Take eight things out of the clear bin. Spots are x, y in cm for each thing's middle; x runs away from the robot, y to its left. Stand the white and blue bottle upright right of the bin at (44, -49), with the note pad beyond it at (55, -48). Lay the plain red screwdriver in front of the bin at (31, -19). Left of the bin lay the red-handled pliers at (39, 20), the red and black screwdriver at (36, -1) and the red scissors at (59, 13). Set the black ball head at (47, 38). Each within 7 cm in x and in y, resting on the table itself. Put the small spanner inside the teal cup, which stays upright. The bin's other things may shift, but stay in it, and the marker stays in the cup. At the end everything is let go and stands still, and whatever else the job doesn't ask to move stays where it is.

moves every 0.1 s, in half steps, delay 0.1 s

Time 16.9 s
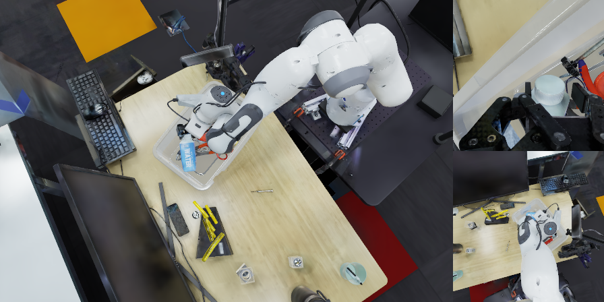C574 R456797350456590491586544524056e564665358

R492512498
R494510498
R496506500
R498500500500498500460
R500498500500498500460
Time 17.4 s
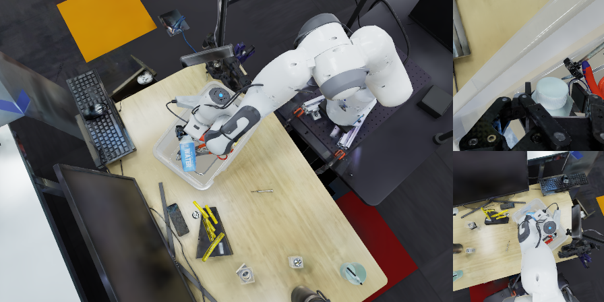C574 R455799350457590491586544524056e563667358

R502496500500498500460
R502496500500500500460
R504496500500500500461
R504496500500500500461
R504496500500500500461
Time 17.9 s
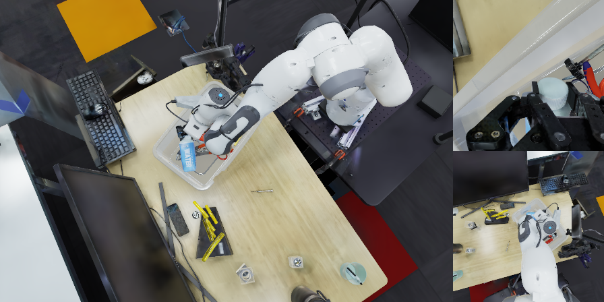C574 R455799350457590491586544524039e563667358

R504496500
R504496500
R504496500
R504496500
R506482500
R508470500
R510446500
R514424501504502500490
R514402499510504498490
R514390493514508499490
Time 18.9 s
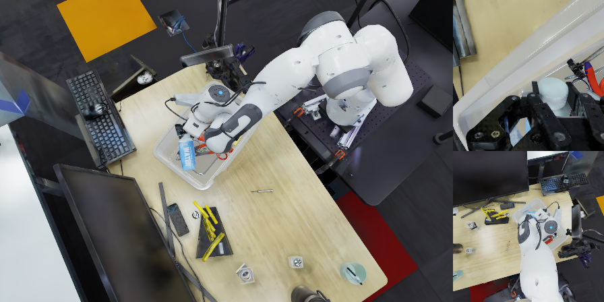C574 R454794351456589491586545525039e566664357

R511384485520512499490
R507386480526516499490
R505408484524514499490
R500430490520512499490
R498458500514508501490
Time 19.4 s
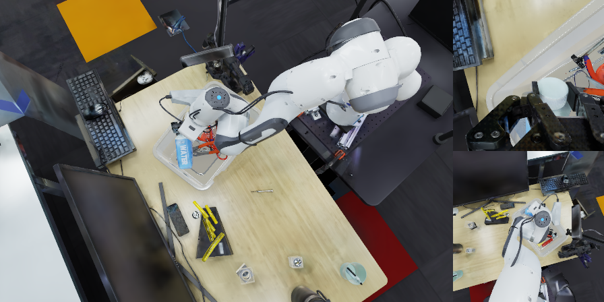C574 R455774347457590505588540525039e579658345

R493478512510506500490
R489486515508506502490
R489490513506504502490
R490490509506504502490
R490490505506504502490
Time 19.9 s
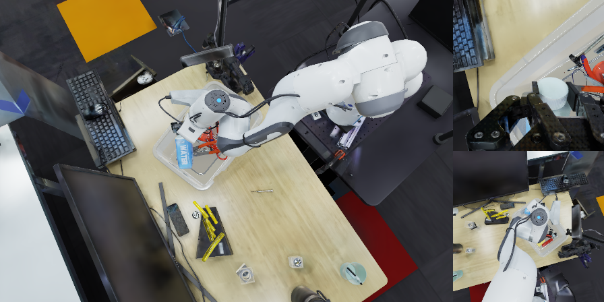C574 R456773347458590508589539525039e582658343

R490490504506504502490
R492492500
R494494496
R494496496
R494498498
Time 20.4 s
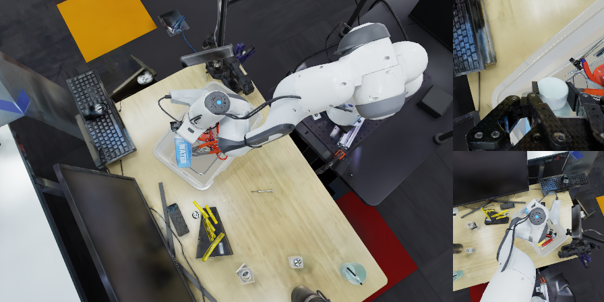C574 R455771348457590511589539524039e583658342

R496500502
hold
hold
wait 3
R500490504502502500490
R498480506506506500490
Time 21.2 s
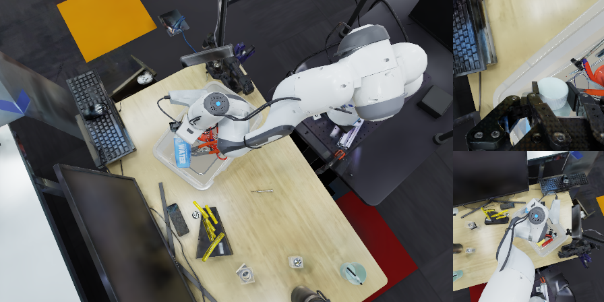C574 R454771348457590511589539525039e583659340

R493456516518514501490
R491434518528520501490
R487414521538524502490
R481404521546528502490
R477400525550528500490
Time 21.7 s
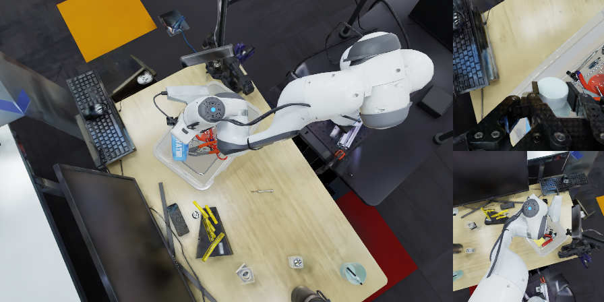C574 R454761352461588527592535520039e587660335

R472400533552530501490
R468408540552530501490
R468414548554530499490
R465430558554528497490
R459442566554528493490
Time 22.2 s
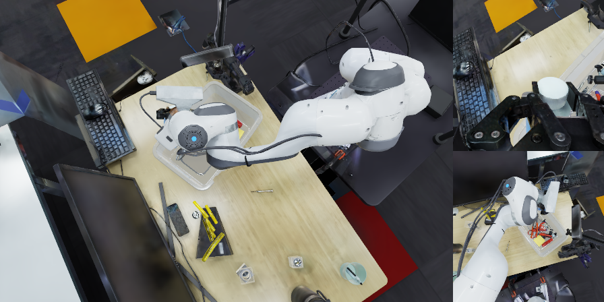C574 R452740359473574562596528509039e586672324

R450468580553526491490
R446486589553524489490
R445512595547520488490
R447534594543516488490
R460548590535514488490
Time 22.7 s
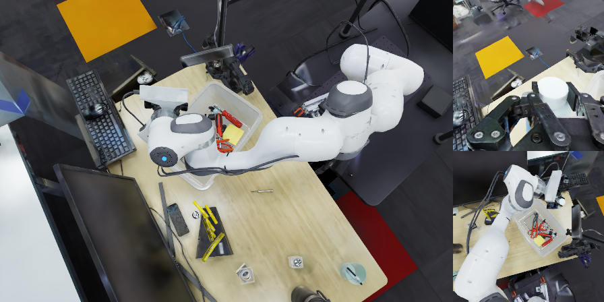C574 R446736371487555583598521502039e574687323

R472554587531514485490
R486556583525516485490
R494556582521516485490
R502558580515514487490
R508560580513514487490
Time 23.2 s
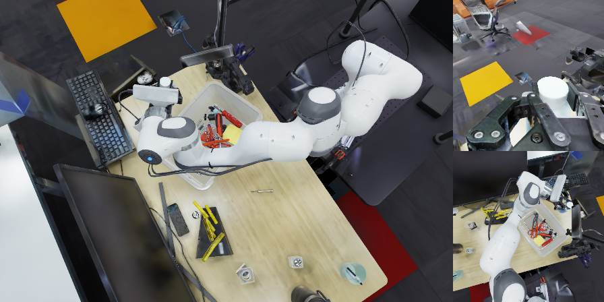C574 R443745386500540592599514494039e562702328

R516562581511514487490
R522562579509514486490
R526564577507514486490
R530564576505516486490
R532566576503516486490
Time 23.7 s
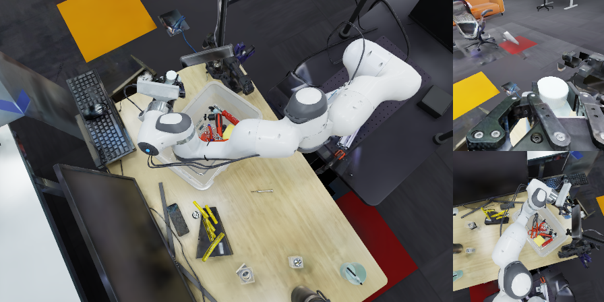C574 R447757399510534593599509486039e557710332

R532566576503516486490
R530568576503514486490
R531564572503514488490
R523552557500510490490
R520546547498510492490
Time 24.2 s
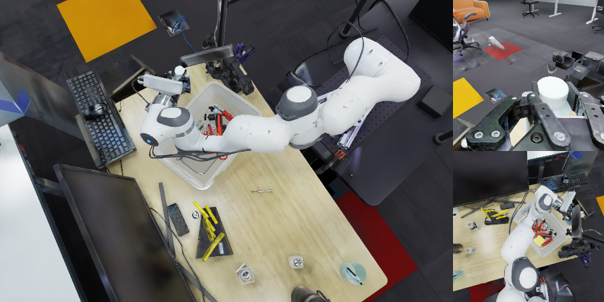C574 R453768412521530593597503476039e553716337

R516542537498508492490
R515538531496508492490
R513538527496506494490e485504529
R511538525496506494490e485500527
R511534523496504494490
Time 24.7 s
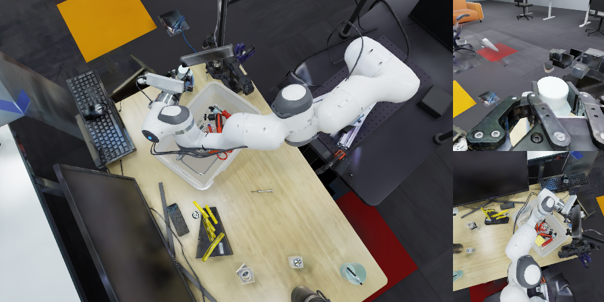C574 R455774416525528593596502474039e551719340

R509524520494504496490
R507518516496504496490
R507518514496504496490
R507522514496502496490
R507522516496502494490
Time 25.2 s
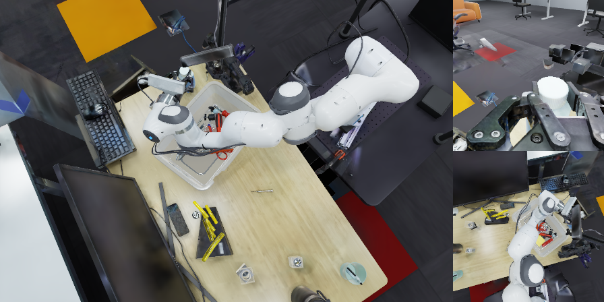C574 R455777416526528592596502473039e550720342

R507518516496502494490e491494518
R505514518e491494518
R505512516
R505508514496504496490
R507504512494504496523
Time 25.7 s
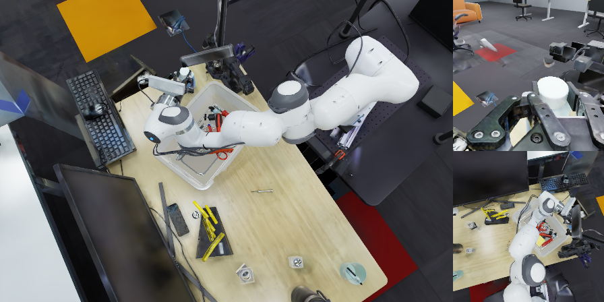C574 R455779417526528593596501473039e550721343

R507504510494502496523
R506504508496502498523
R506506502496500498518
R506510498496500498506
R504510496
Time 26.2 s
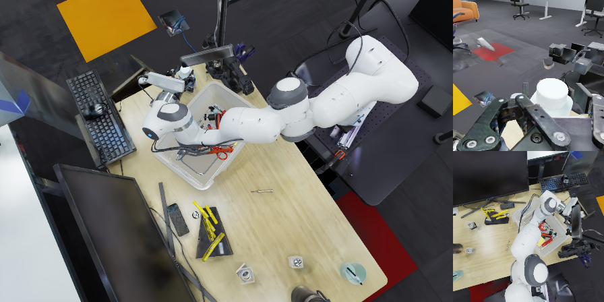C574 R456779419527529592596501471062e549720345

R504508498
R504504500
R504502502
hold
hold
